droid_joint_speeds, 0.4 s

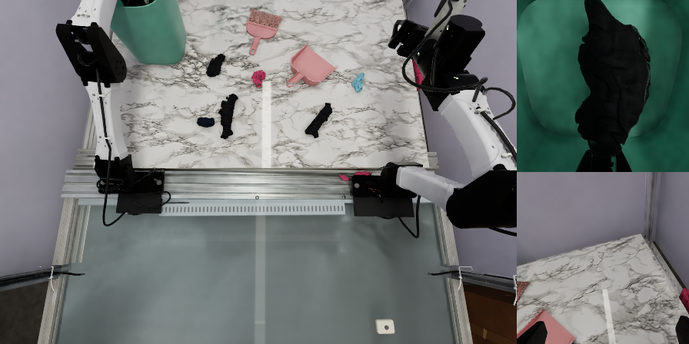R joints 2 62 45 -4 3 14, 374 -401 252, 93 -2 -36, -11 -97 -22, 94. L joints -5 145 144 -86 0 -5, 492 363 88, 5 1 -100, 0 -100 -1, 15. Camera -150 2 812, 23 0 -97, 1 -100 1

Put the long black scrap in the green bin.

[0.00, 0.00, 0.00, 0.00, 0.00, 0.00, 0.00, 0.00, 0.01, -0.01, 0.00, 0.00, 0.00, 0.61]
